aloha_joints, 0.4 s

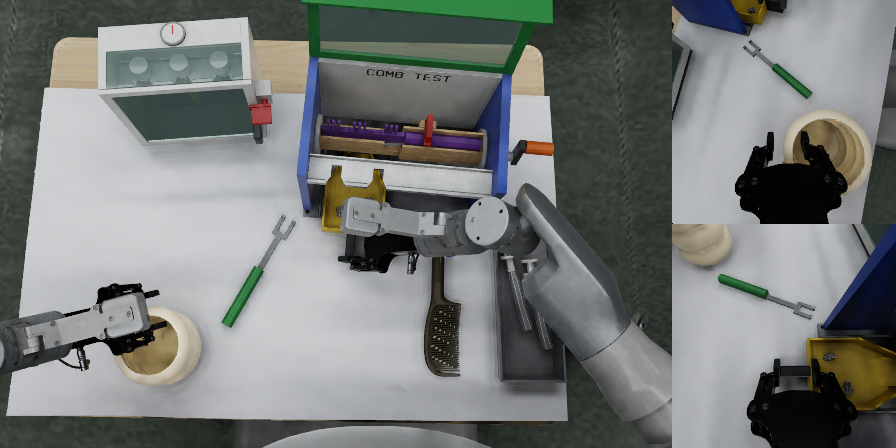R joints 22 27 -45 -94 -2 31 56, 365 18 54, 6 71 -71, 100 -9 0, 41. L joints 67 66 -39 -120 -19 5 -51, 259 290 109, 27 -56 -78, -95 -27 -14, 35. Camera 176 40 1036, 22 0 -98, 1 -100 0
[1.166, 1.148, -0.688, -2.090, -0.325, 0.096, -0.895, 0.51, 0.379, 0.477, -0.779, -1.649, -0.034, 0.539, 0.973, 0.59]

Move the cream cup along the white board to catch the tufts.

[1.168, 1.129, -0.738, -2.110, -0.333, 0.119, -0.940, 0.58, 0.361, 0.490, -0.777, -1.694, -0.034, 0.567, 0.967, 0.46]
